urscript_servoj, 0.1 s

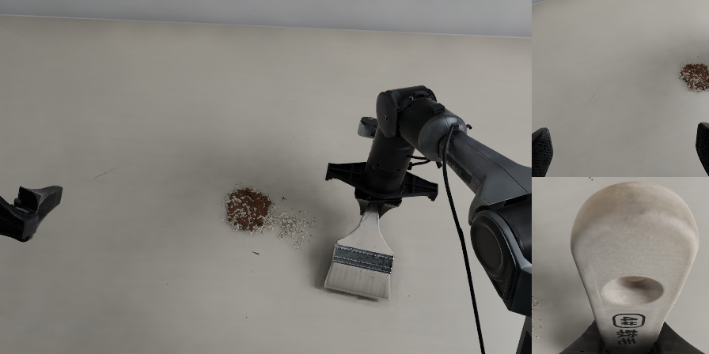R joints 19 121 -81 6 66 27, 330 -165 52, -20 3 -98, -18 -98 1, 19. L joints 20 56 -54 -28 66 46, 236 285 304, 62 -24 -74, -37 -93 0, 99. Camera -9 -11 835, 44 2 -90, 5 -100 0
servoj([0.3362, 2.1063, -1.4100, 0.1047, 1.1596, 0.4628]) # right
rq_move(205) # right
servoj([0.3492, 0.9749, -0.9476, -0.4899, 1.1524, 0.8017]) # left
rq_move(3) # left

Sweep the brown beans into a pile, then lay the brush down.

servoj([0.3146, 2.1361, -1.3940, 0.1354, 1.1603, 0.4313]) # right
rq_move(255) # right
rq_move(2) # left
